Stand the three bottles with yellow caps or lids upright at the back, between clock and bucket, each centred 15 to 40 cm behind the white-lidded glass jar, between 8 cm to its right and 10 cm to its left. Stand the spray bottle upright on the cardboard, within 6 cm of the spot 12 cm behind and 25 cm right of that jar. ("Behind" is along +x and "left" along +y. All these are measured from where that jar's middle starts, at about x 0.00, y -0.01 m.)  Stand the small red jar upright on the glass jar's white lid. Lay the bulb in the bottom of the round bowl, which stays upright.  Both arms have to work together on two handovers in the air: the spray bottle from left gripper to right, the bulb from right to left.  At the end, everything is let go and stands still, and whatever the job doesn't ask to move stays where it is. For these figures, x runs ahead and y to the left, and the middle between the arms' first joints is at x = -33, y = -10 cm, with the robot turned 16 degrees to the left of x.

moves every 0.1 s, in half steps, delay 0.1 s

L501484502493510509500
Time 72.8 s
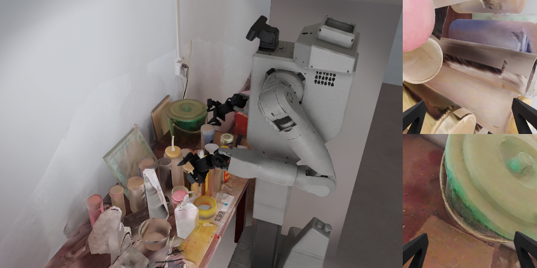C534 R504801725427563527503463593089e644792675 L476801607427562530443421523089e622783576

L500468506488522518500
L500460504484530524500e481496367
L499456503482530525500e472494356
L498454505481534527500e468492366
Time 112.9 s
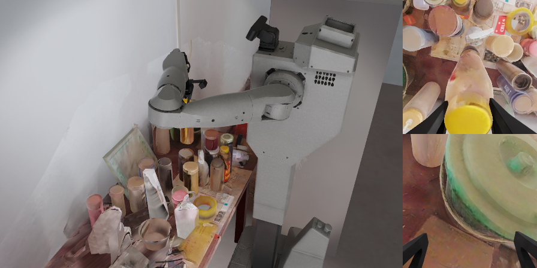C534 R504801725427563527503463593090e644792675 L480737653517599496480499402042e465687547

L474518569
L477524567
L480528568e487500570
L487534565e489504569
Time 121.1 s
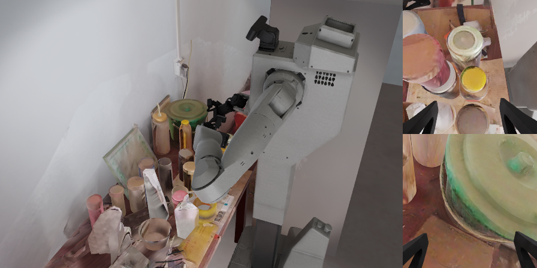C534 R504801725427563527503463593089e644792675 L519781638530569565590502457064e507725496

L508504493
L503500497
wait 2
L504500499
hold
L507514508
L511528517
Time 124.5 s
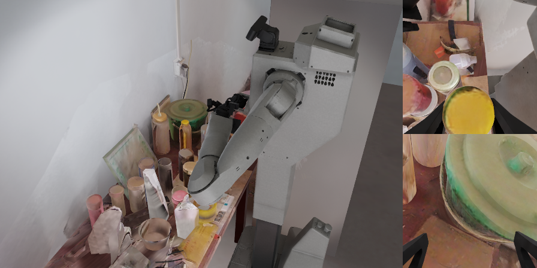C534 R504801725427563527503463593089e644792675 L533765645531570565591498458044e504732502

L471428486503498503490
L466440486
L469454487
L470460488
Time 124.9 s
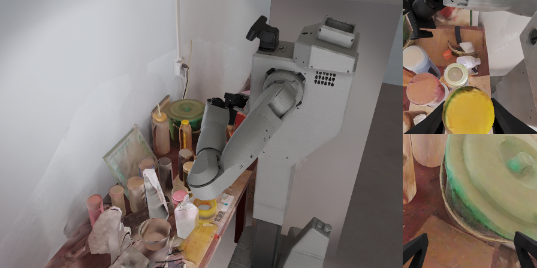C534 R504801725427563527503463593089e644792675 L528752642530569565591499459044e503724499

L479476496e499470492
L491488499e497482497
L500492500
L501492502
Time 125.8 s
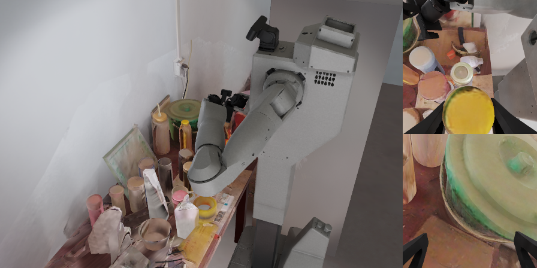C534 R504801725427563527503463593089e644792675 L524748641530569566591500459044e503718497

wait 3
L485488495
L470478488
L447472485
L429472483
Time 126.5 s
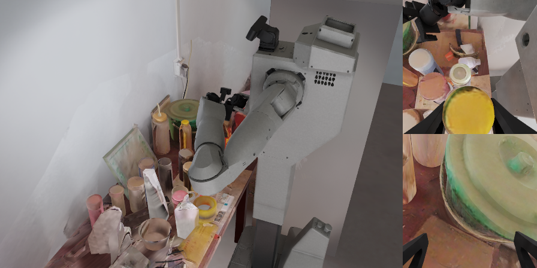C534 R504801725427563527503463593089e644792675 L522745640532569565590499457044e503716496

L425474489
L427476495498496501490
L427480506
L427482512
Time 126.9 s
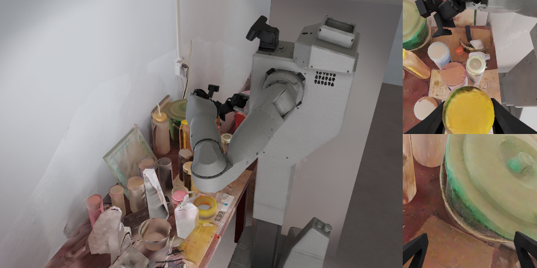C534 R504801725427563527503463593089e644792675 L509740637530570565591499459044e504712494

L430488524501496502490
L432492529
L434496535
L436498539
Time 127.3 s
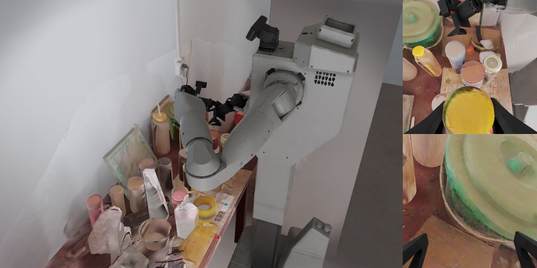C534 R504801725427563527503463593089e644792675 L496738641529570566592498461044e498715500

L440504543
L442506549
L445508552
L450508552e458510551
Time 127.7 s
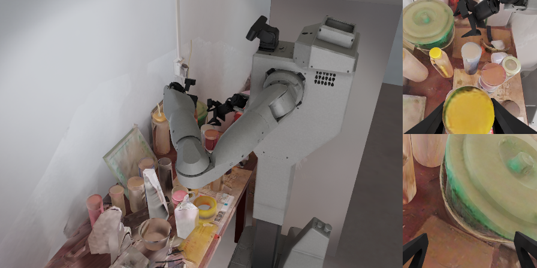C534 R504801725427563527503463593089e644792675 L484739649528570566592499461044e490719509

L450510552e462506550
L447508551
L445512552
L452524552503498501490
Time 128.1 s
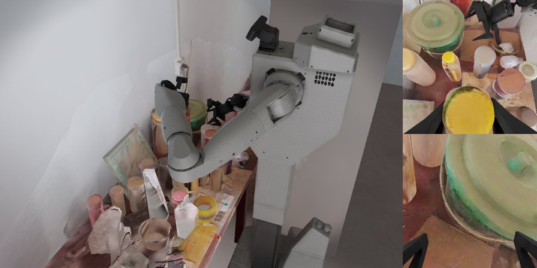C534 R504801725427563527503463593089e644792675 L474741659529570566592499461044e483722519

L459534549
L460538546
L465548542e480510540
L468554539e483510537
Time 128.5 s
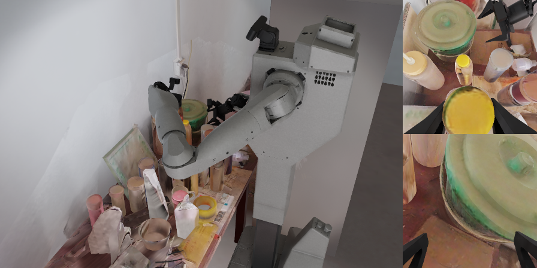C534 R504801725427563527503463593089e644792675 L466748667528569567592499462044e479726527

L471554531
L477554529
L487564522
L495574515
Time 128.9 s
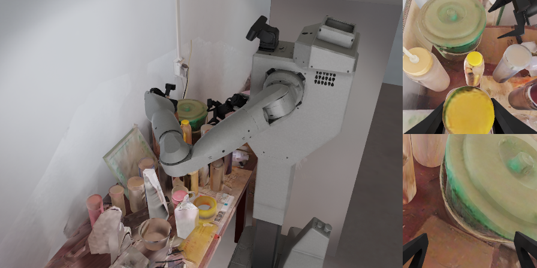C534 R504801725427563527503463593089e644792675 L461761674528569567592500462044e477729533

L499576509
L501574508
L499572509
L499572509
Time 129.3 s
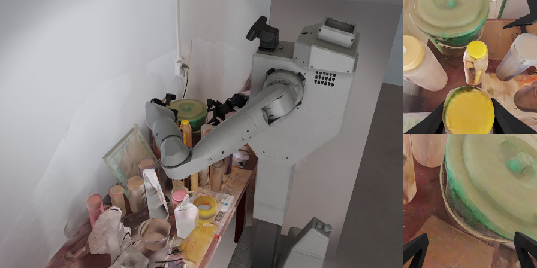C534 R504801725427563527503463593089e644792675 L461775675528569566592499461044e478735535

L500574506
L502574506
L501546504
L501540504
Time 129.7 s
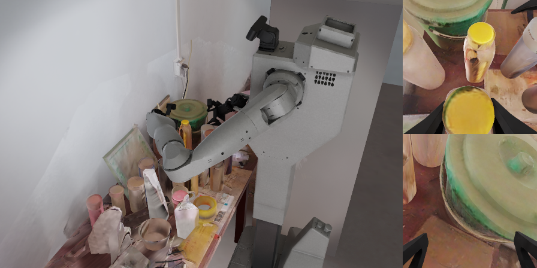C534 R504801725427563527503463593089e644792675 L461787675528569566592499462044e480739537

L499536507
L498540505
L503538503
L503534501
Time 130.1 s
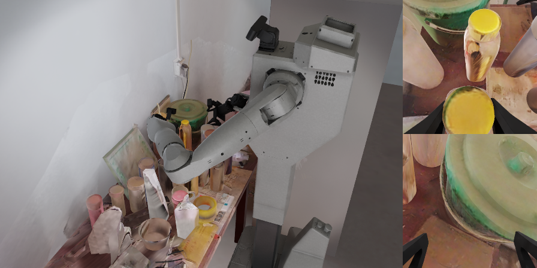C534 R504801725427563527503463593089e644792675 L461794676528569566592499462044e481741538

L501526502
L497520503
L499514503e507514506
L499514503e507516506
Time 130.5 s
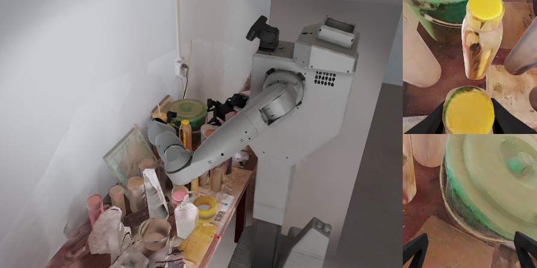C534 R504801725427563527503463593089e644792675 L461798676528569567592499462044e482743539

L501516504
L505522502
L503518501
L501510502
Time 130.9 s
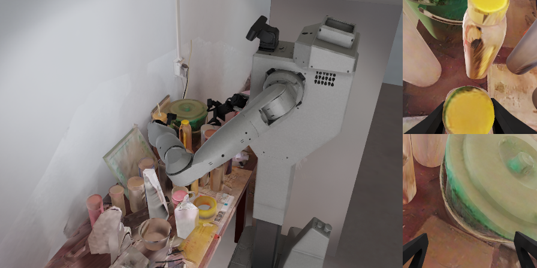C534 R504801725427563527503463593089e644792675 L461800676528569567592499462044e482745539

L502508499
L502508499
L500508500
L500506500
L500506500
L503506501
L503506501
L502504499
L502504499
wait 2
L500500500498498501523
L500500500498498501523
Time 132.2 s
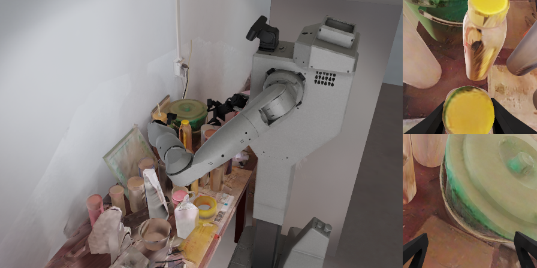C534 R504801725427563527503463593089e644792675 L461800677528569567592499462048e482745540

L499500498500500500518
hold
hold
hold
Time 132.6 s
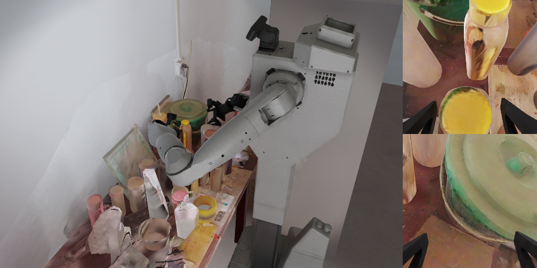C534 R504801725427563527503463593089e644792675 L461801677528569567593499462066e482745539

hold
L495486493
L495474487
L496456478500498500500
L488442466500494500500
L500440452501486497481
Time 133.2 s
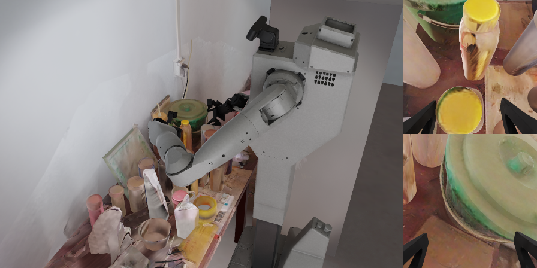C534 R504801725427563527503463593089e644792675 L461794674528569567593499463066e483743535

L516448444500478496481
L536470438498474494491
L546488436493474494500
L551500439490474496500
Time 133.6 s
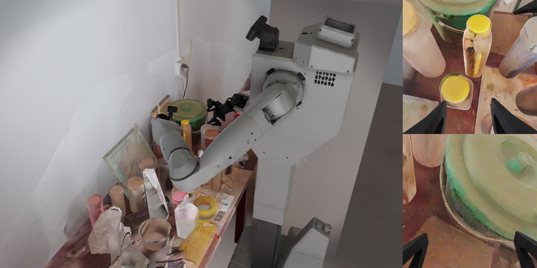C534 R504801725427563527503463593089e644792675 L464785666518568571597498477046e487739524

L552502441488474496500
L551504445488476498500
L554508446487476499500
L559512448487480499500
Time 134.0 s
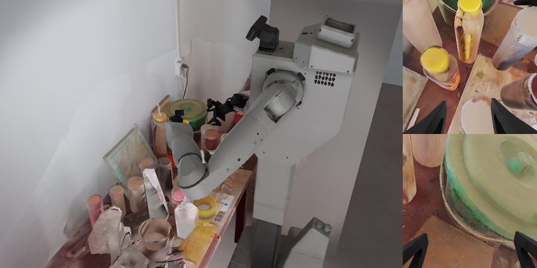C534 R504801725427563527503463593089e644792675 L473784655505573568600496497046e495738513

L563512453487486499500
L560514457487490501500
L554512463489492500500
L539508474493496499500e508480482
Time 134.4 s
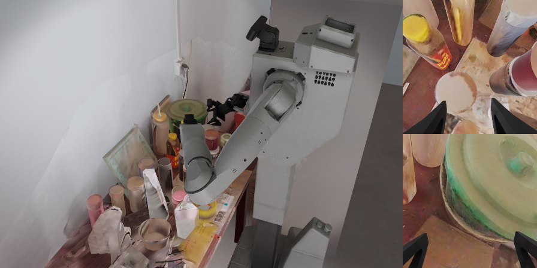C534 R504801725427563527503463593089e644792675 L486787646497579561600497508046e501736506

L530508479496498500500e501478487
L521500483495498504500
L516496487497496503500
L523502488497498499500
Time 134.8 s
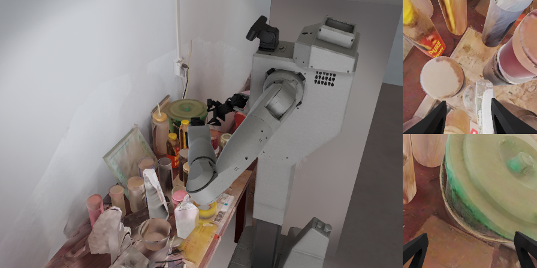C534 R504801725427563527503463593089e644792675 L491788643495581559599499510046e502733504

L515504490e496484495
L509504490496500501500e492480497
L504496494
L501492497
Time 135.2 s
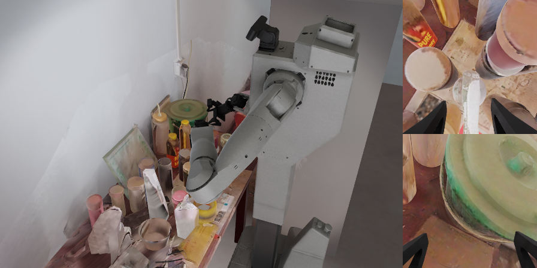C534 R504801725427563527503463593089e644792675 L495790641496582556599498510046e502732503

L510500492498498501500
L512502491
L510502494e491484499
L505502496e489484500
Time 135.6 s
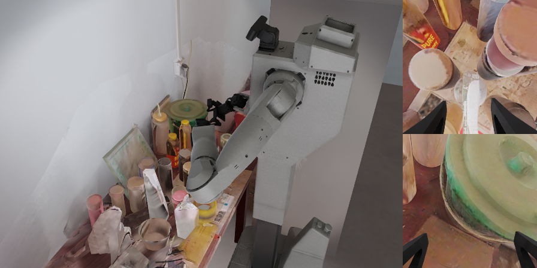C534 R504801725427563527503463593089e644792675 L496789640495582556599499511046e502731502

L495496498
L486488503
L496496500
hold
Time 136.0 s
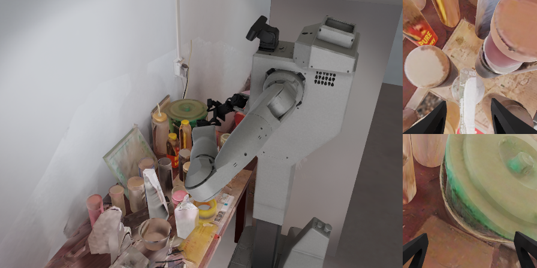C534 R504801725427563527503463593089e644792675 L497789640495583556599499511046e502730502

hold
L498518501
L495534504498498501500
L497554508
L499562513
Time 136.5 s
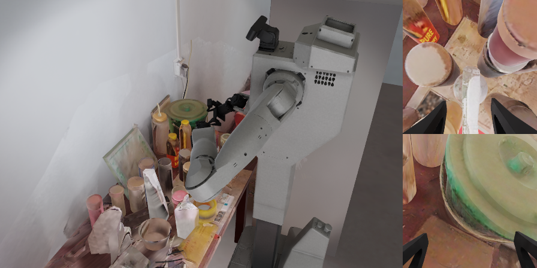C534 R504801725427563527503463593089e644792675 L495793640494583555599500512046e502731503

L502556516
L501548513
L500536511e487506516
L501530508e486500514
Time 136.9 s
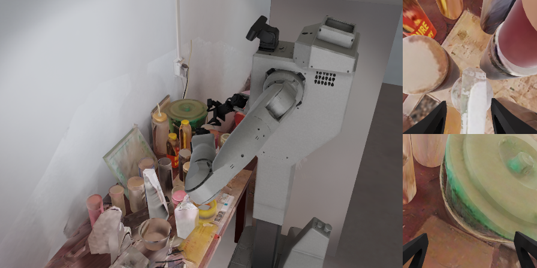C534 R504801725427563527503463593089e644792675 L495804642494583555599499512046e501735506

L495510509501500502464
L488494509501498504464
L495496504501500502478
L499500503500500500486
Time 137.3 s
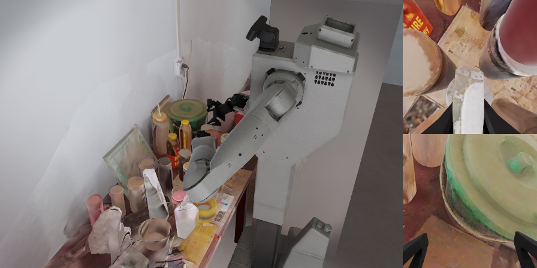C534 R504801725427563527503463593089e644792675 L496807642493584555599500512024e500735507

L499500503500500500486
L499500503500500500486
L504484499
L507470495
L505456496
L499450498
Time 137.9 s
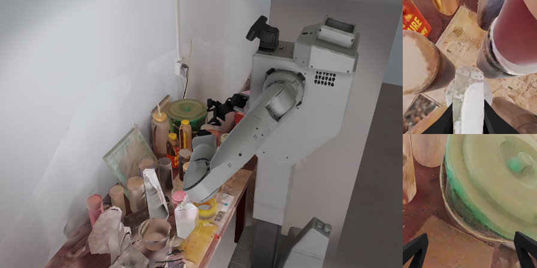C534 R504801725427563527503463593089e644792675 L497804642494584554599499512024e500735507

L495454498503502501490
L496456500e489470494
L496456500501504502490e486466497
L493450503501506502490
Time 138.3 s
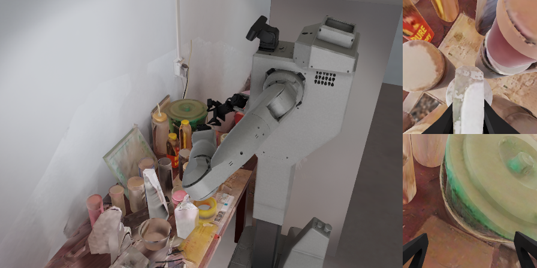C534 R504801725427563527503463593089e644792675 L498796641496584554599498510024e499730505

L489450504503508503490
L492454501503506501490
L495458498501506502490
L496456500501506502490
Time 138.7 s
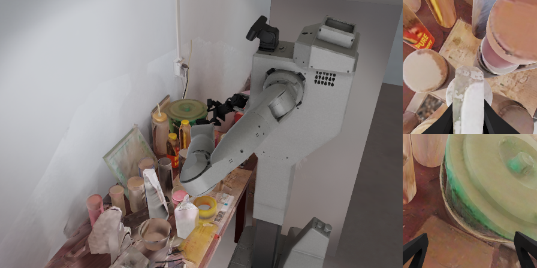C534 R504801725427563527503463593089e644792675 L496788641498584555600499505024e497725504

L496456501503508501490
L496456501503508501490e488464496
L496456500501506502490e488462498
L490450502501508504490
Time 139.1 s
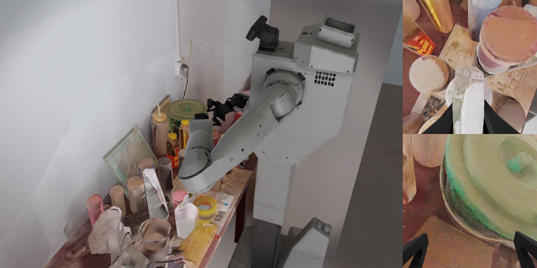C534 R504801725427563527503463593089e644792675 L497782641501584555600498501024e496722504

L489444504503508503490
L490452502501506504490
L495458498501506502490
L497458499503508501490
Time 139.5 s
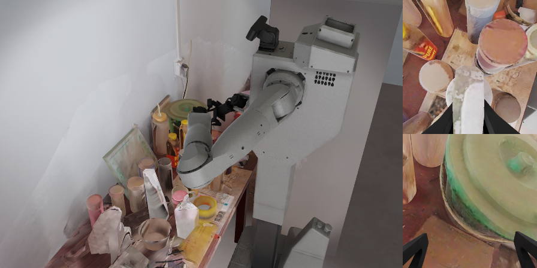C534 R504801725427563527503463593089e644792675 L496774641504584555600499496024e494717504

L494452500501508502490e492466497
L491448499501508502490e491462499
L490426502501512504490
L488410503503516503490
